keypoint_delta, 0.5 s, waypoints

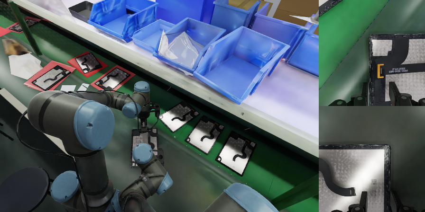R -75 951 370, -2 97 24, 5 24 -97, 35. L -88 955 583, 1 98 -19, 6 -19 -98, 31. Camera 975, 0 78 62, 100 0 0

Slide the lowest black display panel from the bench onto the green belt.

R501484499500500504500502495 L500484501501500496500501505
